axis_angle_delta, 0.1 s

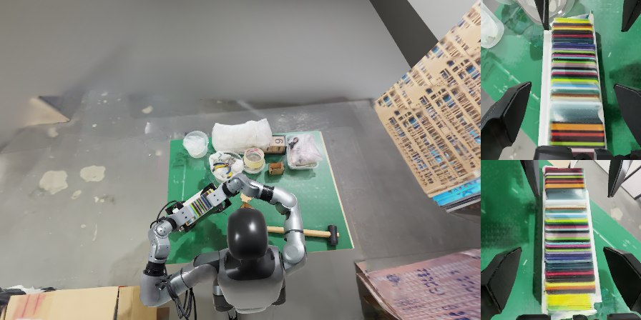R 243 151 89, -21 72 -66, 77 54 35, 81. L 207 224 91, 62 -47 -63, -77 -54 -35, 81. Camera -127 39 1052, 51 -2 -86, -4 -100 0

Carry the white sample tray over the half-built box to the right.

right position: 0.2 -0.2 -0.3; rotation: -0.46 0.25 0.85 1.1; gripper: 8.2
left position: -0.8 0.3 -0.5; rotation: 0.16 0.80 0.59 2.4; gripper: 8.2
